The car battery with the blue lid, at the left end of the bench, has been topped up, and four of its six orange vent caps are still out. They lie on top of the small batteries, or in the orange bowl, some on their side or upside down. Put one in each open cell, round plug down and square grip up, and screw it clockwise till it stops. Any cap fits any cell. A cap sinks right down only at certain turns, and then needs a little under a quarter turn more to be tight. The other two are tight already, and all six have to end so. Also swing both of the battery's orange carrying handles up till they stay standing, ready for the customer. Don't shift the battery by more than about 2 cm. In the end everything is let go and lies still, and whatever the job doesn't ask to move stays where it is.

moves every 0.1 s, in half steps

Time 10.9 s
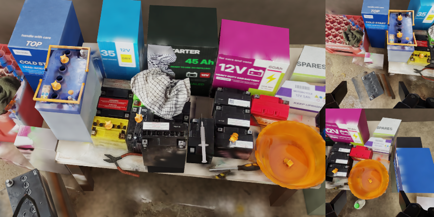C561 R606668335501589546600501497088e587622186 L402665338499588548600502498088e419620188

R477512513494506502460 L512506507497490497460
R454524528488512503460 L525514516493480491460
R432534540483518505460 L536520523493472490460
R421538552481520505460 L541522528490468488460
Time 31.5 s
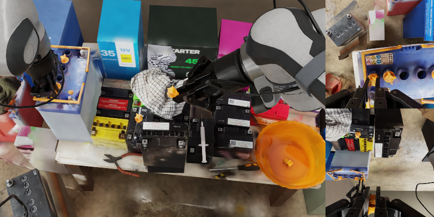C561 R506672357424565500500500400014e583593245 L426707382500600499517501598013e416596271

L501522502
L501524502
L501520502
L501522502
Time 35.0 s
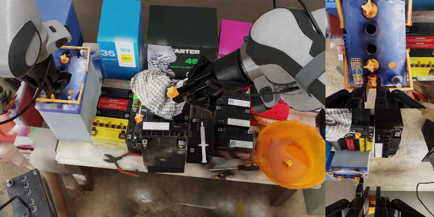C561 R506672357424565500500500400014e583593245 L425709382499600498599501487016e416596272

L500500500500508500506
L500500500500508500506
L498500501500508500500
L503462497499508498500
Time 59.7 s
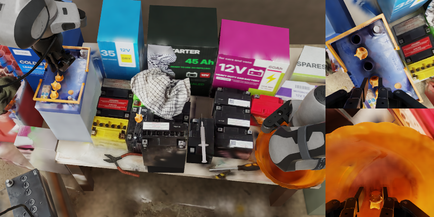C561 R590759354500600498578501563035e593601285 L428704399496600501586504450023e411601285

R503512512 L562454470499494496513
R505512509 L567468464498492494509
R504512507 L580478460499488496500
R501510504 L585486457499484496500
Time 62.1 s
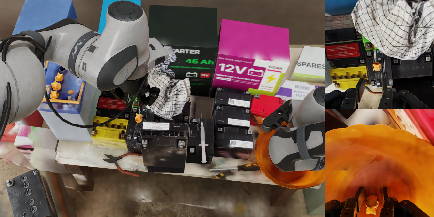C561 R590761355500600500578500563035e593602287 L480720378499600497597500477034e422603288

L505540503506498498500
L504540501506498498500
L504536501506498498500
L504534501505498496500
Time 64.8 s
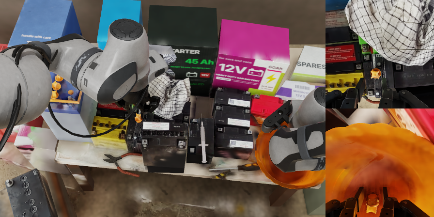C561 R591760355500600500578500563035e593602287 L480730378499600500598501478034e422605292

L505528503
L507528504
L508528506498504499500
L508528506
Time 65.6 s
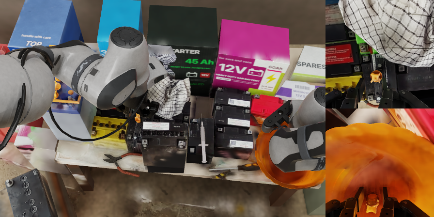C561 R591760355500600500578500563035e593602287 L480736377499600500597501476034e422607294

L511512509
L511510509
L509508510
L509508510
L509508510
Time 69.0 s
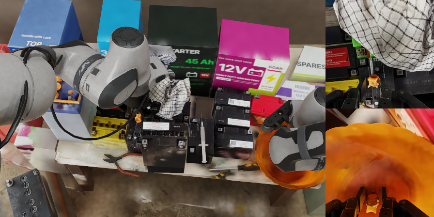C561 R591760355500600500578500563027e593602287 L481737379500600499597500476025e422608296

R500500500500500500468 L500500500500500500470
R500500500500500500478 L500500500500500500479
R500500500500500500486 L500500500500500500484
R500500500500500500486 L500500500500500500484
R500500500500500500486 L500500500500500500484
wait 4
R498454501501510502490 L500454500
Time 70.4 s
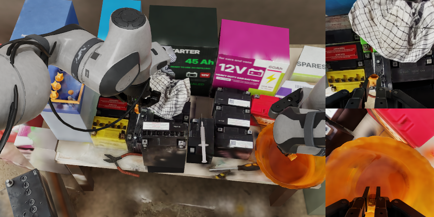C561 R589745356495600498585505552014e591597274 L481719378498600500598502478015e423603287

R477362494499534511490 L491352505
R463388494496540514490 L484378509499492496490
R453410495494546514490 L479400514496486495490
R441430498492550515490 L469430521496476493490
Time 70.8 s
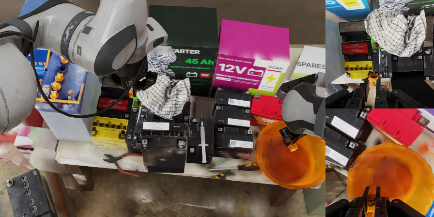C561 R584727355487599498592513536014e589593259 L478700379497600501598503483015e424598277

R434442500490552515490 L463450529496468493490
R428446504488554516490 L454472534498456492490
R426448504488554516490 L448486538498450492490
R427446506488556516490 L446492538498446494490
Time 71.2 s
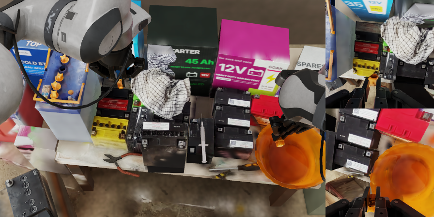C561 R574720355477597498597523511014e587593254 L471695382498600501600502503015e423598276

R428446504488556516490 L446492538496446495490
R428444504488554516490 L446492538498444494490
R428444504485554515490 L449492540498444494490
R428444502482554516490 L448494542498444492490
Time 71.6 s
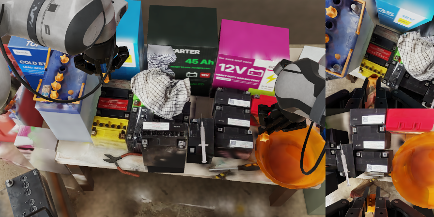C561 R563712355468595499593532484014e586593250 L461694386497600501595502531015e421598277

R428444502480552516490 L448494542498444492490
R430446503478552517490 L448496544498444492490
R431446505476552517490 L449498546498444492490
R431446505473552516490 L451498545498444492490
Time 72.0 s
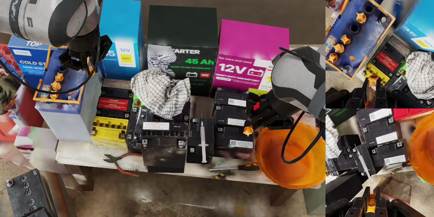C561 R552704355458591498583538459014e585593248 L452693390497600501583501556015e419598277

R428448504473552516490 L451500547498444492490
R428448504473552516490 L451500547498444492490
R428448504473552516490 L450502550498444492490
R430446503471550516490 L448502550498444492490
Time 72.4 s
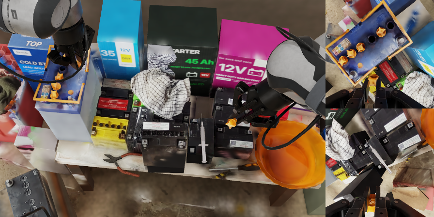C561 R541697356449586499567538436014e585593246 L443692394498600501564501577015e418598279

R430446503471550516490 L448502550498444494490
R432446503468548518490 L448502550498444494490
R432448503465548516490 L446502551498444494490
R432448503463546517490 L450508550498448494490
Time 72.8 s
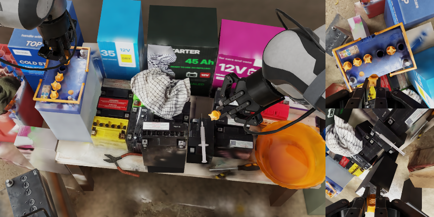C561 R530689356441581499547533419014e584593244 L434691399498600501540500591015e416600282

R431448505463544517490 L452516549498452494490
R429448506461544517490 L463536544498462494490
R429448506461544517490 L470554540498468494490
R435452506463542515490 L483570534501480496490
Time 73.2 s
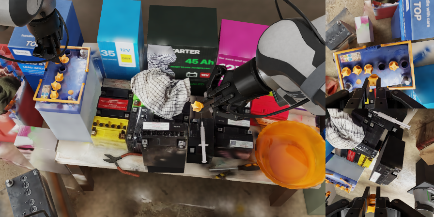C561 R519681356433574499527523406014e584593244 L428695401499600499522502597015e414601285

R445460505466536512490 L491574534503488495490
R455468504470530511490 L495572533503492497490
R468476505476524509490 L496558528506494498490
R474480505479522506490 L495540526506496498490
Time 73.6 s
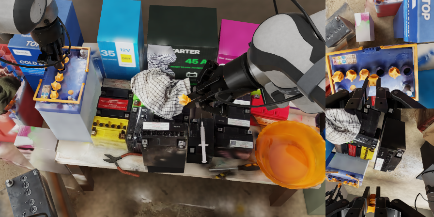C561 R513676356429570499514513402014e584593244 L428703402500600497519503598015e413603289

R476482505481520505490 L495524524506498500490
R476484505481518505490 L493514525506498500490
R478484504483518505490 L493512525506498500490
R481486505485516504490 L493512525506498500490
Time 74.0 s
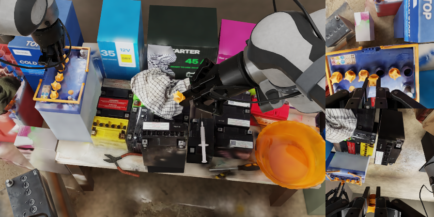C561 R509674356427568499508507401014e583593244 L428704402500600498518502598015e413603289

R483486507485516504490 L493512525506500500490
R483486507485516504490 L493512521
R485490506486514502490 L498512513
R490494507490512501490 L500508508
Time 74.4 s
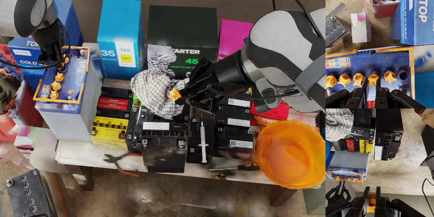C561 R507672356425566499504503400014e583593244 L427705405500600500518500598015e413604290

R493496506492510500490 L501502504
R496498507494508500490
R498498509494508500490 L501496502
R500498508494508500490 L499496502
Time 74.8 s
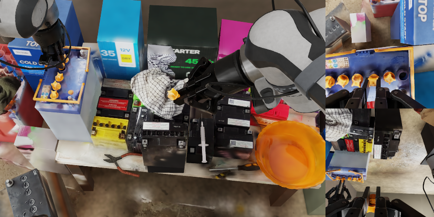C561 R507672355425566499502502400014e583593244 L428706405500600500518500598015e413604291

R500500508496508499490 L499496502
R500500508498506499490
R502502506
R501502504
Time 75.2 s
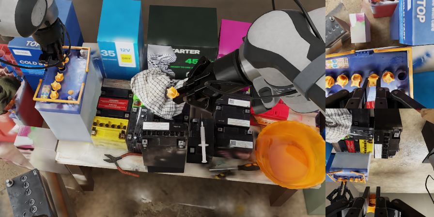C561 R506672356425566500499500400014e583593244 L427705405500600500518500598015e413604291

hold
hold
hold
hold
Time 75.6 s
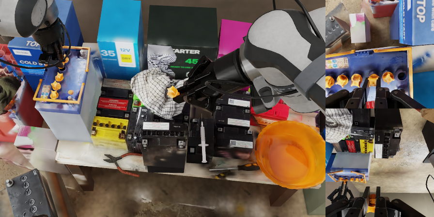C561 R506672356425566501499500400014e583593244 L427705405500600500518500598015e413604291

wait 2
L503502497
L506502498
L506506498
L504508499
L500514500
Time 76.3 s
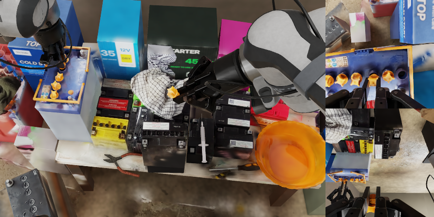C561 R506672356425566500499500400014e584593244 L428706405500600500519500598015e413604291

L500518500
L498514501
L501516502
L501518502
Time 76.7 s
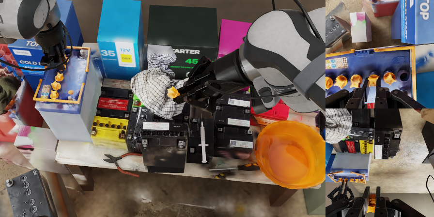C561 R507672356425567500499500400014e584593244 L428708405500600499519501598015e413605292

L501514504
L501516504
L501520504
L501520502
L501526502
L501532502
L501532502
L501538502
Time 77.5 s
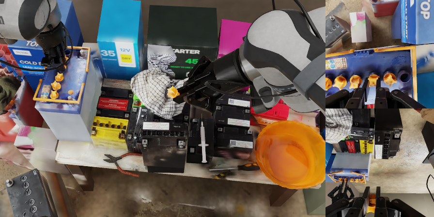C561 R507672357425567501499500400014e584593244 L428709405500600499519501598015e413605292

L501542504
L500500500500500500490
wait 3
L500500500500532500490
L499502498500562500490
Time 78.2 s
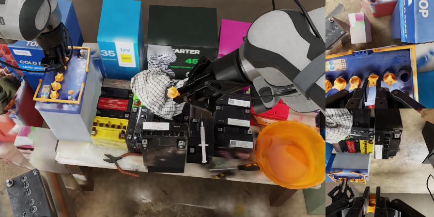C561 R507672357425567501499500400014e584593244 L428709405500600499526501596015e413605292

L499504498500588500490
L499506498500600500490
L499508498499604498490
L498508499499606498490
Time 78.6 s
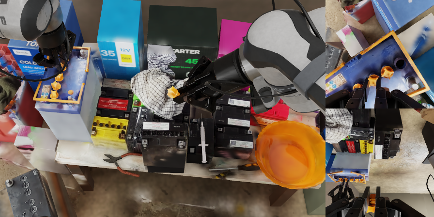C561 R507672357425567500499500400014e584593244 L428709405498600499568502573015e413605292

L498510499499608498490
L498512499499608498490
L498514499501608498490
L498514499501610498490
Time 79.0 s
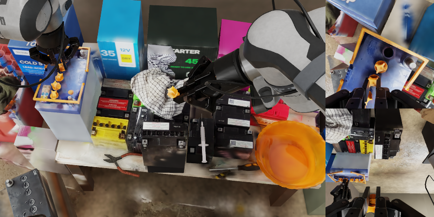C561 R507672357425567500499500400014e584593244 L428709405498600499596503528015e412605292

L498516501501610498490
L498518501501610498490
L500500500500500500483
L500500500500500500482
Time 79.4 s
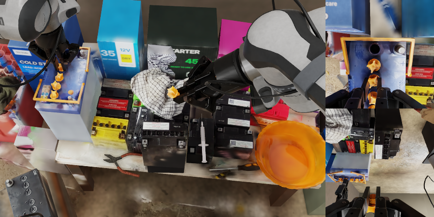C561 R507672357425567500499500400014e584593244 L427709405498600499600502492018e411605292

L500500500500490500482
L500500500500492500482
hold
hold
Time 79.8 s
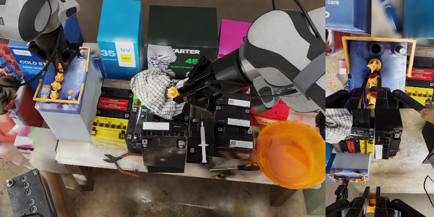C561 R507672357425567500499500400014e584593244 L427709405498600499600502494018e411605292

hold
L500500500500500500514
L500500500500504500505
L500500500500504500505
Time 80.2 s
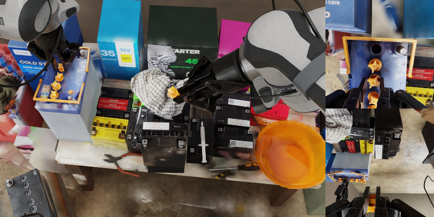C561 R507672357425567500499500400014e584593244 L427709405497600499600503494024e411605292

hold
L507464496
L512428492501504496500
L539406470499502488511
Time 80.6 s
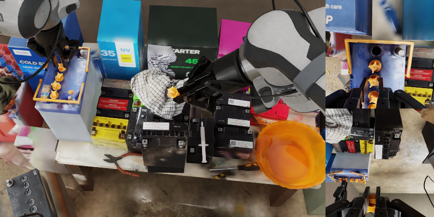C561 R507672357425567500499500400014e584593244 L428705406498600500600502494024e412604291

L565396444498500480511
L577410428497500476507
L576426422497500476500
L570444418496500478500
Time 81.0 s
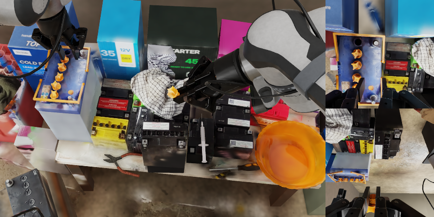C561 R507672357425567500499500400014e584593244 L439691400508600500600492495033e414600284

L547468430495500483500
L545470431497500482500
L551468429496500480500
L560460425498500478500
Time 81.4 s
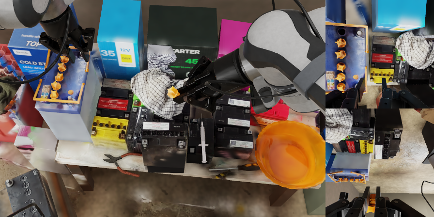C561 R507672357425567500499500400014e584593244 L448686394517599499598483496033e416598278

L544468435498500484500
L545466433498500486500
L551464429498500484500
L560460425498500480500
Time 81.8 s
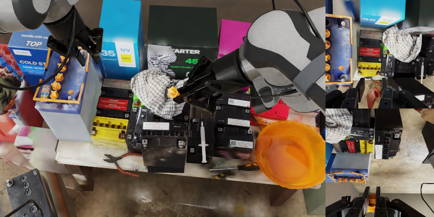C561 R507672357425567500499500400014e584593244 L456680388525597499597475497033e419596271

L544470437499500484500
L546468435499500484500
L552466433499500482500
L562462426498500480500
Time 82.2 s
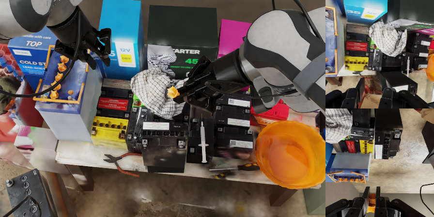C561 R507672357425567500499500400014e584593244 L464675381533594499594467498033e421594265

L547472439499500484500
L548470436499500484500
L552468435499498482500
L561462430498498480500
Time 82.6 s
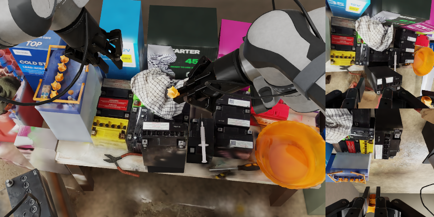C561 R507672357425567500499500400014e584593244 L473669375541591499591459499033e423594258

L546472441500498485500
L547472439499498484500
L551468438499498482500
L559464431498496478500
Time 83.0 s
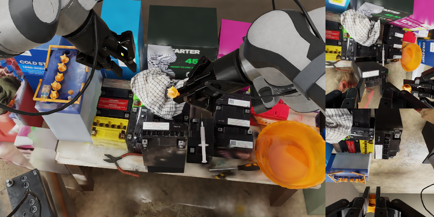C561 R507672357425567500499500400014e584593244 L482663369548588499588452500033e425593252

L542472444499498484500
L541478447499496484500
L540484449499496484500
L540488451499496482500
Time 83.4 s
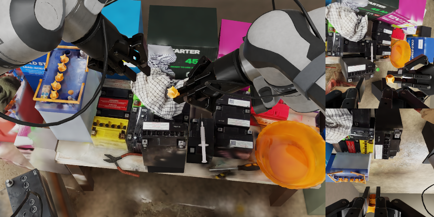C561 R507672357425567500499500400014e584593244 L489659363555584499584445500033e426593247

L535492457499496484500
L530502466500496485500
L524510474501496487500
L518514482501496489500
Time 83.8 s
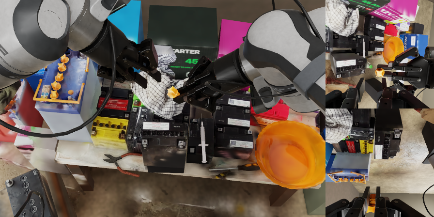C561 R507672357425567500499500400014e584593244 L495658358559581497581441501033e426594244

L516516489503496489500
L515516494504494491500
L515516494504494491500
L515516494504494491500
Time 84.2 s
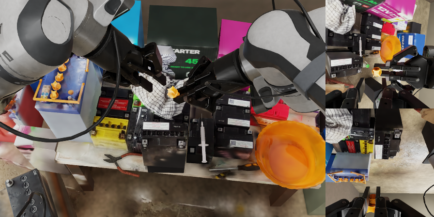C561 R507672357425567500499500400014e584593244 L497659357562579497579438502033e426594243

L511514495506496492500
L506512498507496494500
L502510499505496495500
L500508500505496496500
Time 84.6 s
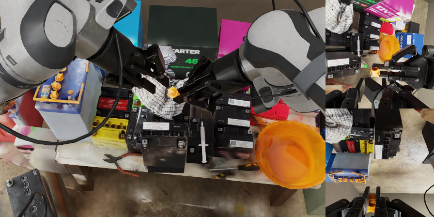C561 R507672357425567500499500400014e584593244 L499660357563578497578437502033e426594243

L500506500505496496500
L500506500505496496500
L499506496503496497500
L497504497
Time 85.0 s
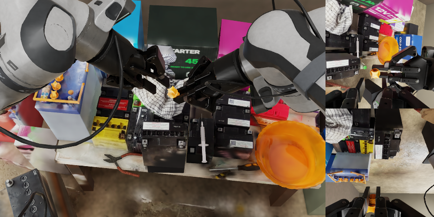C561 R507672357425567500499500400014e584593244 L499661357564577499577436503033e426594242

L497502497
hold
hold
hold
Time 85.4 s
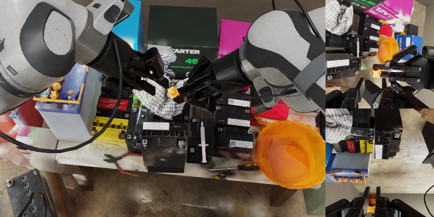C561 R507672357425567500499500400014e584593244 L498661356564577500577436503033e427594241

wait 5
L512510505
L519516507
L524522510
L522522510498498499500
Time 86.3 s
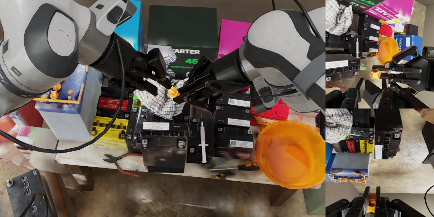C561 R507672357425567500499500400014e584593244 L500662357564577500577436503033e426594242

L521522509
L518520505
L520520505
L520518503
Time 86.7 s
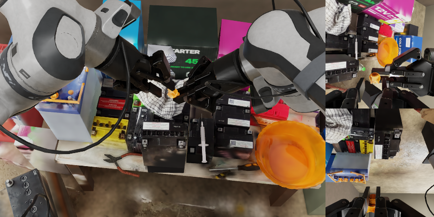C561 R507672356425567500499500400014e584593244 L502665357565576500576435503033e426594243

L518518503
L514514504
L509510504
L507506504
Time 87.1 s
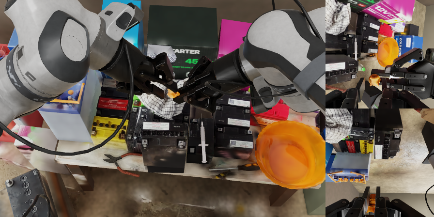C561 R507672356425567500499500400014e584593244 L503666357565576500576435503033e426594244

L507504504
L507504504
L507504502
L505504503
